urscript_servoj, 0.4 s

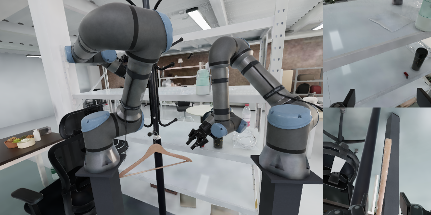R joints -46 -132 -142 28 135 112, 263 -34 165, -29 70 -65, -87 -48 -13, 48. L joints -45 -54 -128 -86 36 88, 423 295 550, 58 -57 -59, -70 -71 0, 87. Camera -565 -1 588, 97 14 -21, 13 -99 -7
servoj([-0.7973, -2.3070, -2.4804, 0.4933, 2.3620, 1.9502]) # right
rq_move(115) # right
servoj([-0.7907, -0.9469, -2.2355, -1.5054, 0.6270, 1.5385]) # left
rq_move(1) # left

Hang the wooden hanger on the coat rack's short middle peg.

servoj([-0.7784, -2.3823, -2.4615, 0.5743, 2.3818, 2.0509]) # right
rq_move(0) # left
